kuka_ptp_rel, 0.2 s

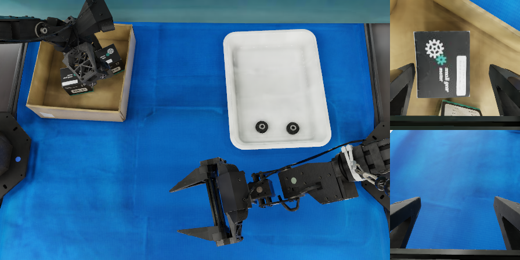R joints 13 13 41 0 -33 0, -108 18 119, -20 92 -35, 98 21 1, 70. L joints 49 -1 48 -27 23 45, 231 214 54, 17 -38 -91, -89 -46 3, 69. Camera -164 -16 801, 30 2 -95, 3 -100 -1

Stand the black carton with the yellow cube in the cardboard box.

R: GRIP(69.4)
L: PTP_REL {A1 0.53, A2 -5.37, A3 -1.50, A4 4.80, A5 6.45, A6 -5.08}
L: GRIP(69.8)
